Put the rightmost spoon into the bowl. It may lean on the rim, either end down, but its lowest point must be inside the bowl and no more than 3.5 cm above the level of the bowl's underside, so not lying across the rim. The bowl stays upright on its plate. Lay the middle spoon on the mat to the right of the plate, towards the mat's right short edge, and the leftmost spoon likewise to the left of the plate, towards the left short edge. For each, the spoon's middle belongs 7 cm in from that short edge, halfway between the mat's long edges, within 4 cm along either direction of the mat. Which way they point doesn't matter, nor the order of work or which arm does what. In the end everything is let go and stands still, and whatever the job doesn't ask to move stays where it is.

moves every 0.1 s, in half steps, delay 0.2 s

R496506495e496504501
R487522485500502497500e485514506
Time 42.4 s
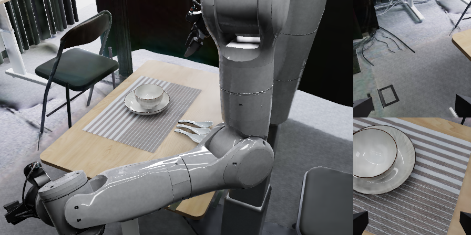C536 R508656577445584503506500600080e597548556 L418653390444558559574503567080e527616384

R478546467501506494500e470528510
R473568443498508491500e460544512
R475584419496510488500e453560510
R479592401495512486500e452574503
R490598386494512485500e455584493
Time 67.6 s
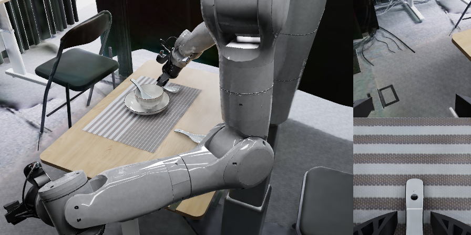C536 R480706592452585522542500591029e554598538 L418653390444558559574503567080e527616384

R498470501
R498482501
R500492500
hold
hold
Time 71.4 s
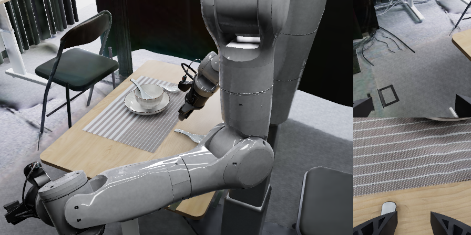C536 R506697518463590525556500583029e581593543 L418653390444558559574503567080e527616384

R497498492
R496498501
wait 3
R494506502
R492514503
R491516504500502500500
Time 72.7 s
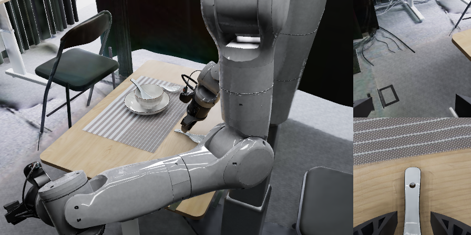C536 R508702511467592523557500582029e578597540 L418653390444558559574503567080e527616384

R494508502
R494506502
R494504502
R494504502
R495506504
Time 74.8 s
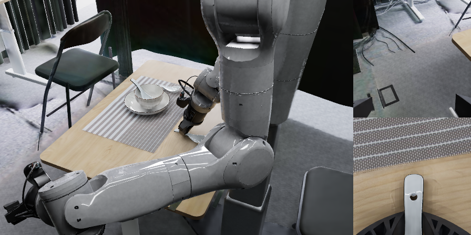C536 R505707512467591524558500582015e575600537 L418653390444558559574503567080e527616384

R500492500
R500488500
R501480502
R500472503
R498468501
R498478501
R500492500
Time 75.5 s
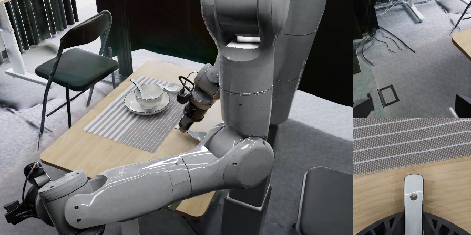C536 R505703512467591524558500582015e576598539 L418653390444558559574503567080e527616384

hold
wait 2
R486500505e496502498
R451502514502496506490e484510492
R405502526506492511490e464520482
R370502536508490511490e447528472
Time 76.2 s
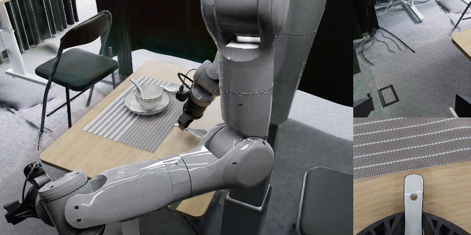C536 R503701513466591524557500582015e575598539 L418653390444558559574503567080e527616384

R346498541508490511490e433532463
R342496542507490510490e422530455
R353494536504492505490e417524452
R371496528502492499490e413516450
R393498514498494494490e415508449
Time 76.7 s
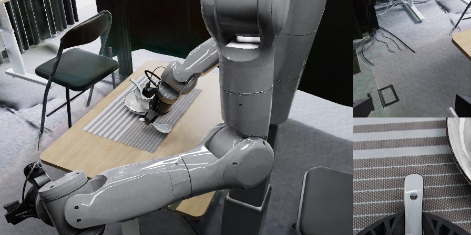C536 R473702521457587525549499587015e562604532 L418653390444558559574503567080e527616384

R420500499493496490490e423502450
R442502488490496490490e435498456
R462504486491498492490e452496466
R480504487495500494490e471496477
R492502493e487498490
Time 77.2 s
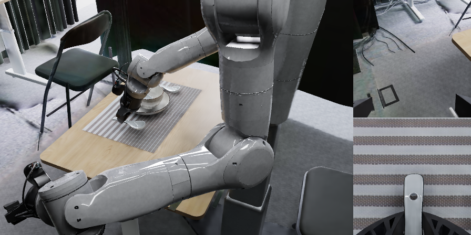C536 R448702523461590519542499591015e542606520 L418653390444558559574503567080e527616384

hold
hold
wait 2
R500508500
R500514500
R500516500
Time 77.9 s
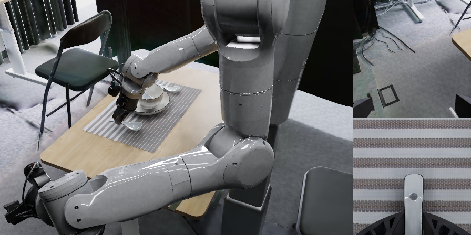C536 R446702522463591517542500591015e539606517 L418653390444558559574503567080e527616384

R500514500
R500512500
R502510499
R500508500
R500506500500500500517
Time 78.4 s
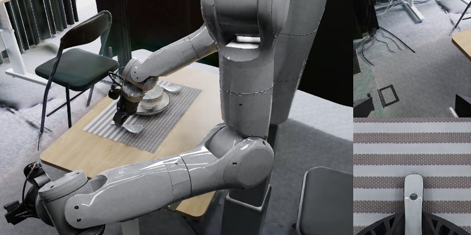C536 R446706522463591517543500590015e537605515 L418653390444558559574503567080e527616384

R500502500500500500517
R500500500500500500513
hold
hold
hold
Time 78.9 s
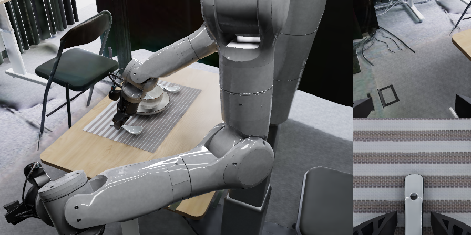C536 R446706522464592517543500590030e536605515 L418653390444558559574503567080e527616384

hold
R500488500
R500476500
R502472499
R504478499
R502490499
hold
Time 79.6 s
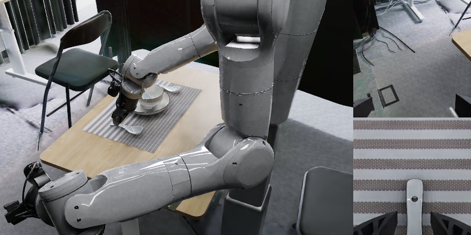C536 R446702522463591517542500591030e538605517 L418653390444558559574503567080e527616384

R504502499
hold
R503502500
R503502500
R503502500
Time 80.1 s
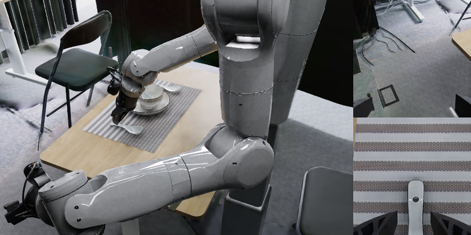C536 R446701522463591517542500591030e540606518 L418653390444558559574503567080e527616384

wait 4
R503500500e505502504
R506494501501500502500e512502509
R508486501504500505500e522504516
R513478500505500506500e533504521
R521472495505500506500e538504524
R528466491505502506500e544502530
R538464484504500505500e549500533
R549460476502498506500e555496534
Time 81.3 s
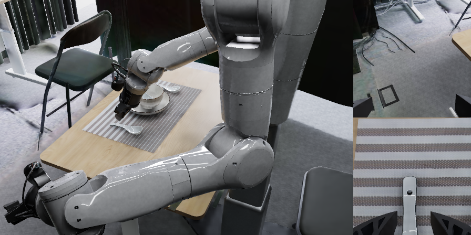C536 R449695522460589521544499590030e546606522 L418653390444558559574503567080e527616384

R559458469e559494536
R571460462e558490534
R577458456499498498500e555486534
R584460453498498497500e553484531
R583460454495498496500e550482528
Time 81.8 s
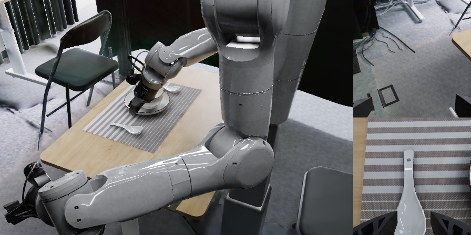C536 R464685515458588522544499590030e560605531 L418653390444558559574503567080e527616384

R584464455495498494500e546482526
R576466461495496494500e538482521
R565472464495496494500e533484518
R551478475e524488512
R531486482e513492508
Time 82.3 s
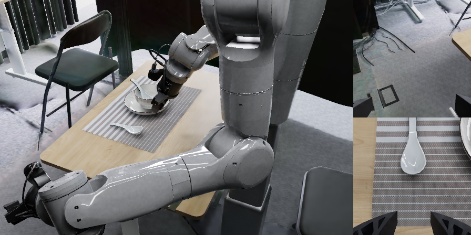C536 R482676505461590518543500590030e570601537 L418653390444558559574503567080e527616384

R514496492e505496504
R504500499
hold
hold
hold
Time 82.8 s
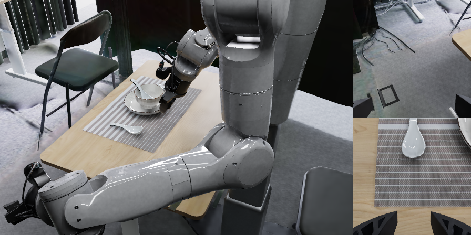C536 R489673502463591518542500591030e574599538 L418653390444558559574503567080e527616384

hold
hold
hold
hold
hold
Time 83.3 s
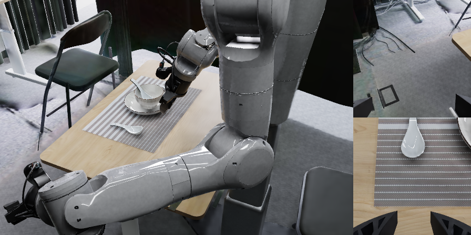C536 R489673502463591518542500591030e574599539 L418653390444558559574503567080e527616384

hold
hold
hold
hold
hold
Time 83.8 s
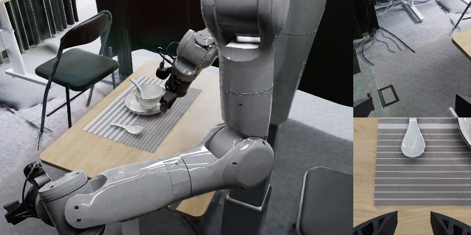C536 R489673502463591518542500591030e574599539 L418653390444558559574503567080e527616384

done
